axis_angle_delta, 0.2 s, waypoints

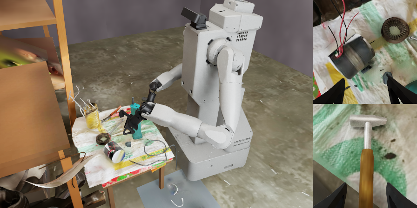R 341 -242 45, 49 41 -77, 63 -78 -1, 52. L 584 89 200, 59 -27 -76, -41 -91 0, 58. Camera 821 1257 1197, -29 -77 -56, -94 35 0

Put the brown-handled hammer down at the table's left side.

right position: 1.1 0.7 -1.2; rotation: 0.07 -0.01 -1.00 0.5; gripper: 5.0
left position: 0.0 0.0 0.0; gripper: 5.7
